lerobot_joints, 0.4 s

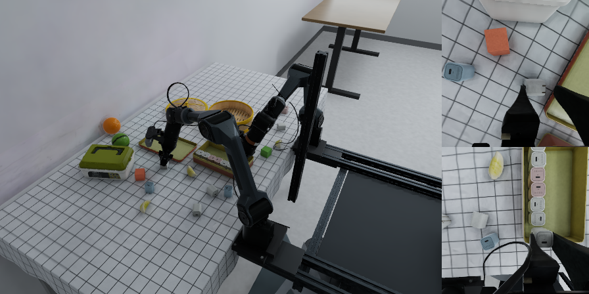R joints 75 110 -80 -25 58 93, 166 61 71, 32 -1 -95, -6 -100 -1, 30. L joints -23 123 -95 15 54 -58, 456 153 43, 29 11 -95, 44 -90 3, 54. Camera -213 932 875, 37 -70 -61, -88 -47 1
{"right_j1.pos": 75.3, "right_j2.pos": 110.1, "right_j3.pos": -80.0, "right_j4.pos": -24.9, "right_j5.pos": 57.8, "right_j6.pos": 92.7, "right_grip.pos": 30, "left_j1.pos": -23.2, "left_j2.pos": 122.6, "left_j3.pos": -95.3, "left_j4.pos": 15.5, "left_j5.pos": 53.7, "left_j6.pos": -58.3, "left_grip.pos": 54}

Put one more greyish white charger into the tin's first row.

{"right_j1.pos": 75.3, "right_j2.pos": 113.3, "right_j3.pos": -77.9, "right_j4.pos": -26.2, "right_j5.pos": 54.0, "right_j6.pos": 94.8, "right_grip.pos": 17, "left_j1.pos": -23.2, "left_j2.pos": 123.6, "left_j3.pos": -94.3, "left_j4.pos": 16.4, "left_j5.pos": 52.9, "left_j6.pos": -58.9, "left_grip.pos": 22}
